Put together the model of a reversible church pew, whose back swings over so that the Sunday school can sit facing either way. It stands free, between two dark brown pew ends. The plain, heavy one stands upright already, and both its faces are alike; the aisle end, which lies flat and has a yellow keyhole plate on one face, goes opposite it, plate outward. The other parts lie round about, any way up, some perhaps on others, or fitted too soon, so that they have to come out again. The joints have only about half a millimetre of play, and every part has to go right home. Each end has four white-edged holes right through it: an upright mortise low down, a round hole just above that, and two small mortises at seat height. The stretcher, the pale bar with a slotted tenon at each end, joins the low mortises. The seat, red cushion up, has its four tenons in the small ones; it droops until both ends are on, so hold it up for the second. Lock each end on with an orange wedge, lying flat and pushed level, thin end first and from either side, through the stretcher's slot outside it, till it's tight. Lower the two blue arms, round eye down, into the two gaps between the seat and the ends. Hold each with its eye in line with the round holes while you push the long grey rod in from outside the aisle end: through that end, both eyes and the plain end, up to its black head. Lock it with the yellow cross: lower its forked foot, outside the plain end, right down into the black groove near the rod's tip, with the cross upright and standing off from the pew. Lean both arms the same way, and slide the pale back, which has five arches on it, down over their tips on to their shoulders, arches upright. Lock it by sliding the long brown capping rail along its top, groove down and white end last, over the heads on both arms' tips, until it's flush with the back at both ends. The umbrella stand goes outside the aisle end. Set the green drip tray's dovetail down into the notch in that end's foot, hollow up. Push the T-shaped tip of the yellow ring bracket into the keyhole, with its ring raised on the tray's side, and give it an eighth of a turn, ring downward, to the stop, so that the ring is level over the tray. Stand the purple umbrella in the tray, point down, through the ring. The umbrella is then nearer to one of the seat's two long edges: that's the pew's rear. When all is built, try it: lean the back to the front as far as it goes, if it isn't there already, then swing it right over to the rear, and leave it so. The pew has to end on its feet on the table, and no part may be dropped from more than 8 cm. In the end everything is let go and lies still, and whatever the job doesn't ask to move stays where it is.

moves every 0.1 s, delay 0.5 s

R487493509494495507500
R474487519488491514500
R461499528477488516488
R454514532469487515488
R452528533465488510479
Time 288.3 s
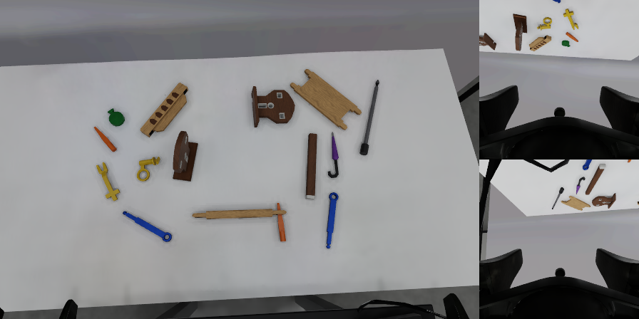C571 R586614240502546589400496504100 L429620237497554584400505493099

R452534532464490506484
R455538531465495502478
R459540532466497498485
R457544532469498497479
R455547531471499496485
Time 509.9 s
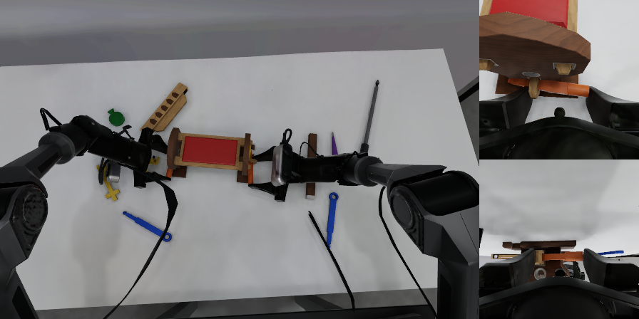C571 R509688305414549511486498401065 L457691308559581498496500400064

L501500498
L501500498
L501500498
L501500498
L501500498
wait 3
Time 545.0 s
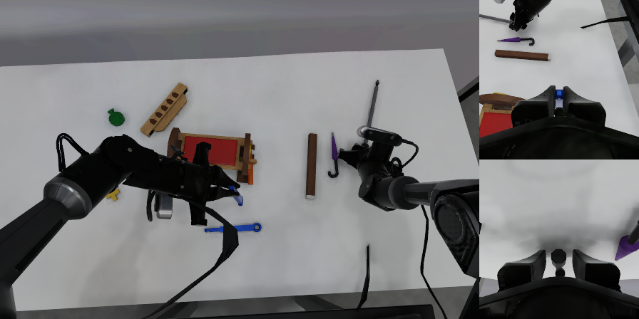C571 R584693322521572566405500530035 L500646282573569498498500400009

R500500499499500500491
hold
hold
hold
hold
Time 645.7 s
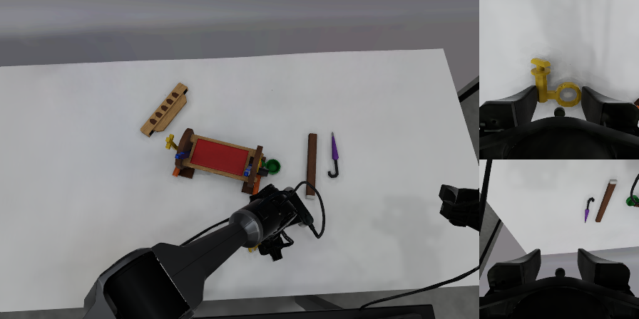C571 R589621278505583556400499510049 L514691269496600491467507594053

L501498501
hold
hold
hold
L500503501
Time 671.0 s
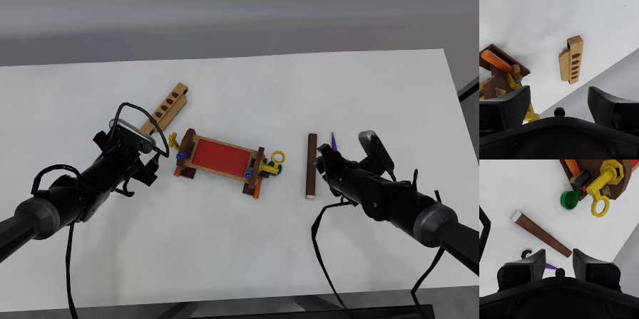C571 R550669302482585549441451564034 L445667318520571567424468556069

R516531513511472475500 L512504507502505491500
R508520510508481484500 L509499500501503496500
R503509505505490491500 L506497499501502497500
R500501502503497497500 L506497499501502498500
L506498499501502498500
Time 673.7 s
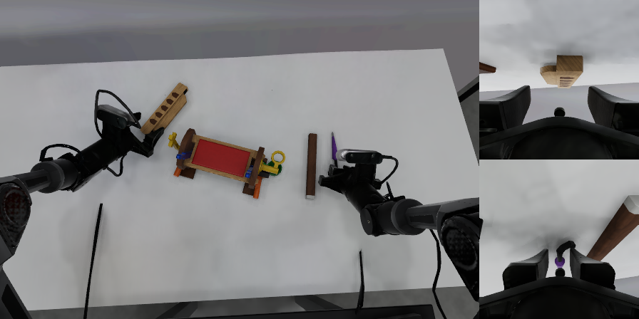C571 R564691308492576564401488503028 L444684338549551571417502556069

R500498505
R500498505501500501473
R500498505501500501473
R500498504500500501487
R500499502500499500494
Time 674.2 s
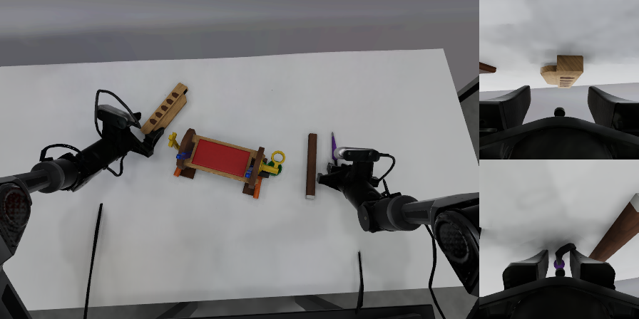C571 R564693310492576564401488503028 L444684338549551571417502556069

R500500500500499500494
R500500499499500500494
hold
hold
hold
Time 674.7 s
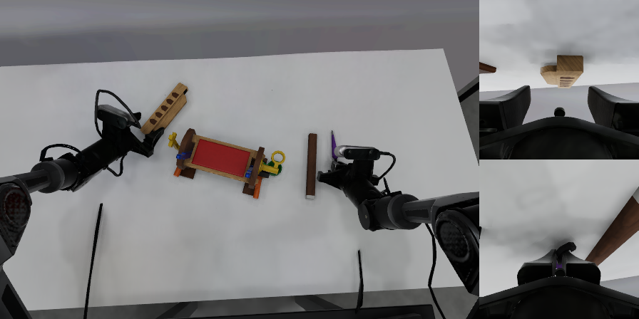C571 R564692311492576565401487503007 L444684338549551571417502556069

hold
hold
R499485501501502501494 L497482488496494508500
R499472501501503503494 L493463476492487517500
R492456500499512512494 L486452463488482522500
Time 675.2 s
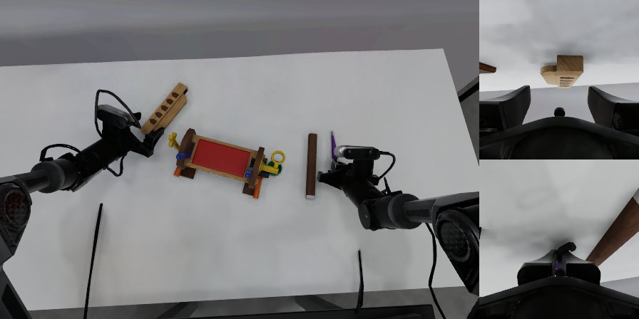C571 R564693311492576564401487503007 L444684338549551571417502556069

R486447498497522520494 L479448456487479523500
R478447495494527527494 L473453449485478519500
R472449496492528531494 L471457444483478516500
R470453497491527533494 L470459442481477510500
R468456497489526534494 L469459441481476505500
R468459496488524535494 L471459440480477498500
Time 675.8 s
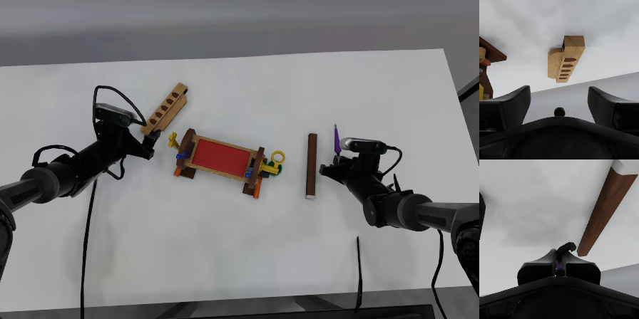C571 R562680312491576565404477513007 L442669328527566570411490544069

R467462496486523535494 L472460439479477492500
R466465496484522535494 L471459441481478487500
R465467496483521535494 L470455445484478484500
R466470496480519534494 L467453448494480487500
R466471496479518534494 L466453450503482492500
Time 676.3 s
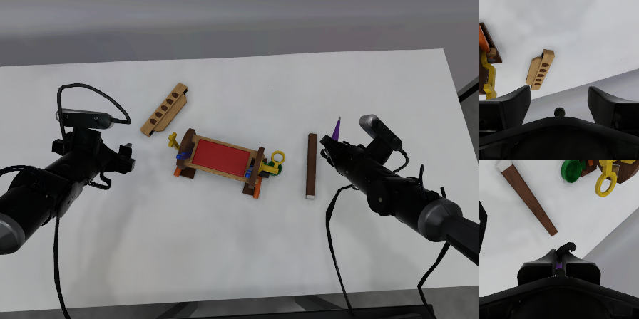C571 R551661311482578559434446552007 L431649307496582557403483517069

R468475496476517533494 L469468451507484497500
R470479496475516532494 L474486449505486499500
R473488496472515530494 L485499463501491499500
R474496496469514529494 L494503479499496499500
R479508496467513526494 L499502491
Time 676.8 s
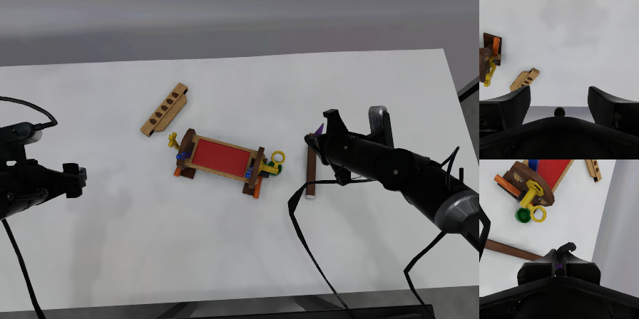C571 R537648310461579547481443580007 L418630285495589545401501487069

R484516496466512524494 L500502494
R490514496476508516494 L500502495
R494508496486504509494 L501502495
R496502498495502504494 L501501496
R497500499498501503494 L500501497
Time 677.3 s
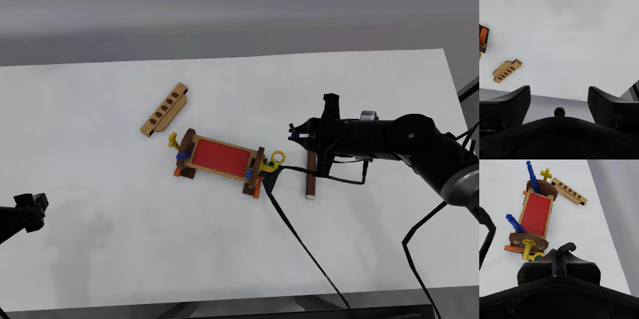C571 R527642310441575532515472595007 L412626273489587549403502476069

R498500499498500502494
R498501499
R499501499
hold
hold
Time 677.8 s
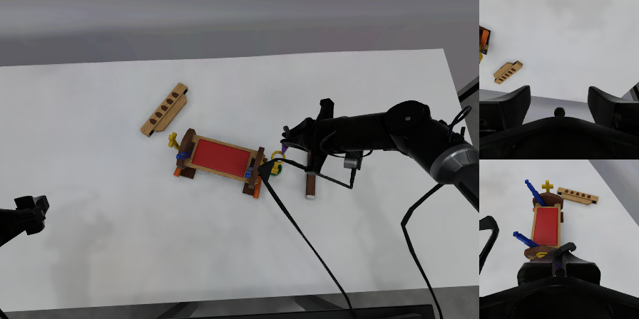C571 R524646309433571520526498596007 L412626272490587548403503476069

hold
hold
R498505500499501501494
R496510499498501502494
R497517499
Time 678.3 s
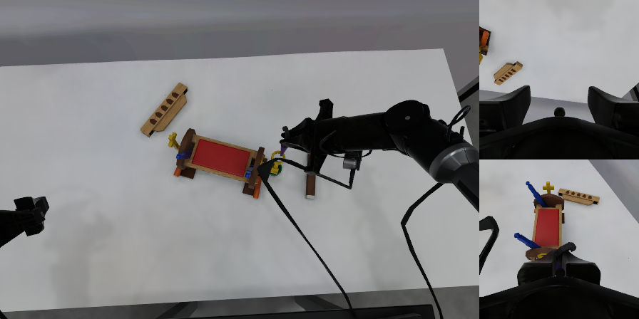C571 R524646308432571518526500596007 L412626272490587548403503476069

R498524498
R500528499
R500529500
R500529500
R500527499
R500520499
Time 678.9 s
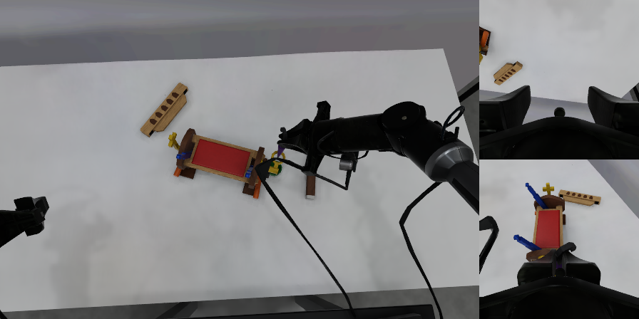C571 R523649308430569517527504596007 L412626272490587548403503476069

R500517499
R500515499
R500515498
R500514497
R500511497
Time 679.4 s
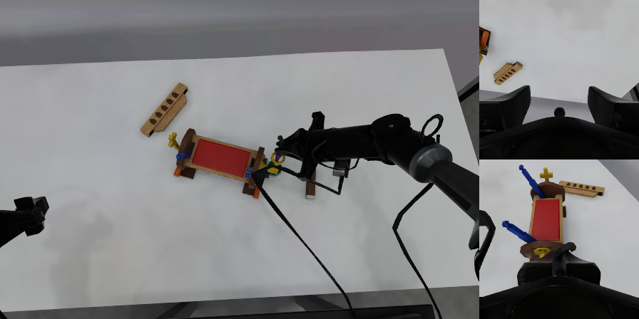C571 R523659308430569517528504596007 L412626272490587548403503476069

R500511498
R500512498
R500512498
R500510497
R500507497
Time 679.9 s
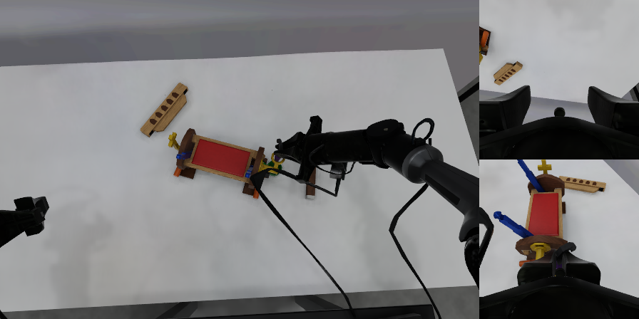C571 R523664309430569518528504596007 L412626272490587548403503476069

R500505497
R501504497
R501504497
R500504497
R500503498
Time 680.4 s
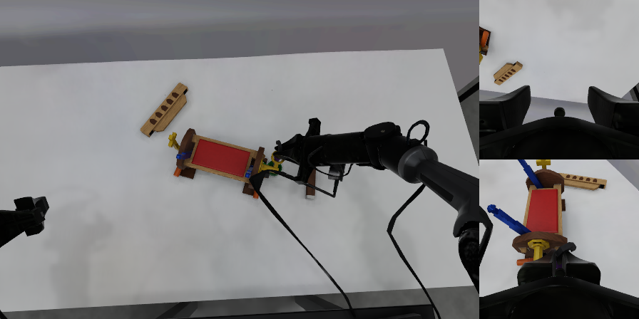C571 R523666309430569518528504596007 L412626272490587548403503476069

R500502498
hold
hold
hold
hold
hold
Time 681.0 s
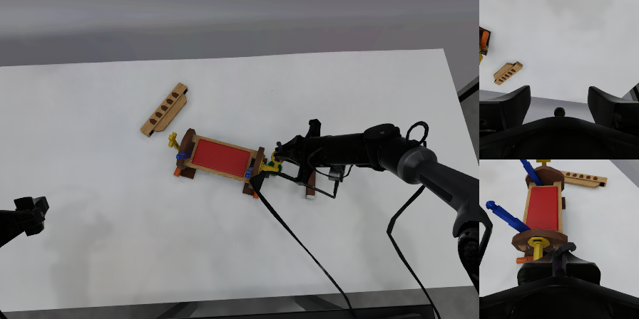C571 R523667308431570518528503596007 L412626272490587548403503476069

R500499501500500500514
R500499501500500501512
R500499501500500501508
hold
hold
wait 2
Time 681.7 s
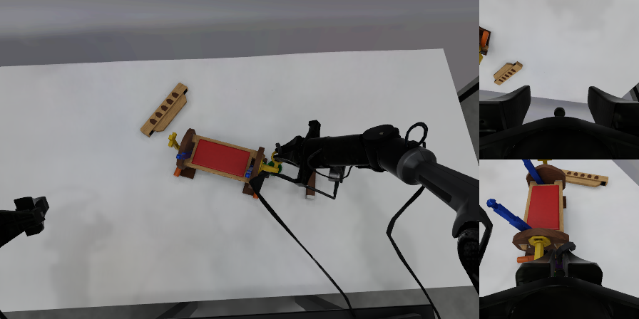C571 R523668308431570518528503596014 L412626272490587548403503476069

hold
hold
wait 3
R511489497 L507496515502504501500
R521479493501500499500 L514491529504508503500
R523476491509494490500 L519505545508515510500
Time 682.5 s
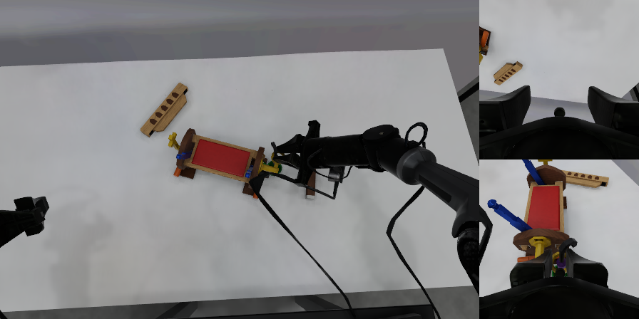C571 R523668308431570517527503596018 L412626272490587548403503476069

R519478491517487481500 L521520555512519516500
R514483490523482475500 L521534558514521517500
R511486490525481472500 L523543556514521515500
R509488489527479472500 L525545554513522509500
R509488490527479472500 L527545553513522505500
R508487490528477473500 L528545552512523499500
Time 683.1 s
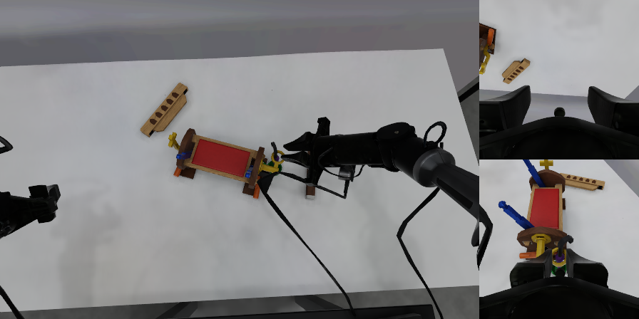C571 R528661307434572519522494597018 L417628283491584554401496489069

R508487492528477474500 L527546550512522495500
R507486492529476475500 L530548548510522488500
R507486492529476475500 L532546549510522484500
R505485492529474476507 L532542550511521481500
R504483492529473477507 L532541549511520479500
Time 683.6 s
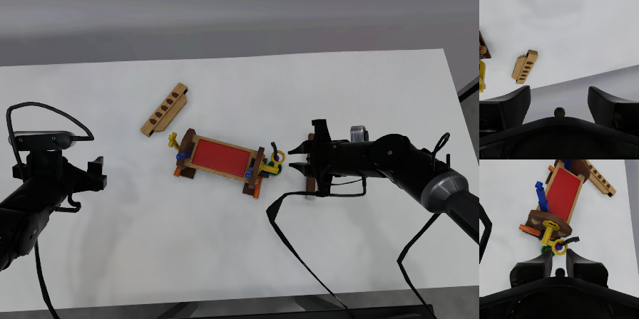C571 R530656302453583529485460590018 L425647304497574568403481517069

R502483492529472479506 L532541547509518482500
R501482491530472480500 L533542546508516486500
R500482491530471481500 L531536540507513491500
R498481491530471481500 L529530534506510495500
R497481490530470482506 L522517520504507497500
